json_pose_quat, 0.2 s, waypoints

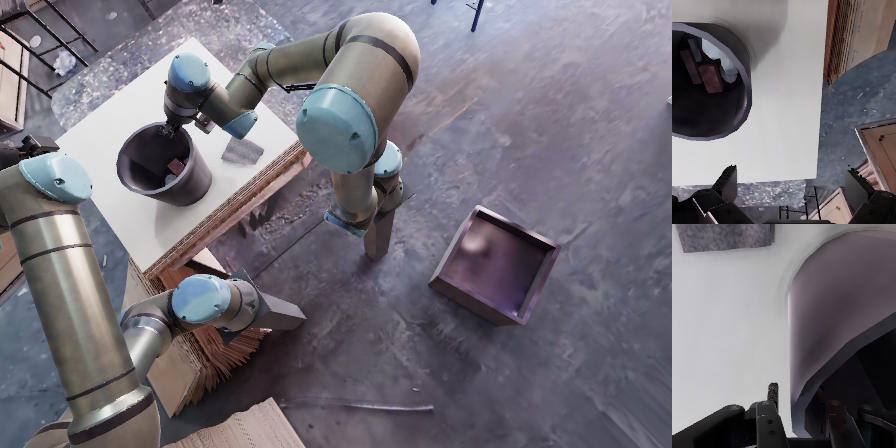R 445 87 226, 48 38 -79, -48 87 13, 30. L 369 341 425, 50 0 -87, 1 100 1, 88. Camera -314 10 990, 30 -11 -95, -62 -78 -10
{"right": {"position": [0.445, 0.087, 0.226], "rotation": [0.295, -0.214, 0.921, 0.139], "gripper": 0.030}, "left": {"position": [0.369, 0.341, 0.425], "rotation": [0.257, 0.004, 0.966, 0.002], "gripper": 0.088}}

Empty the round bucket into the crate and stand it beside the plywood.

{"right": {"position": [0.447, 0.088, 0.225], "rotation": [0.297, -0.214, 0.920, 0.140]}}
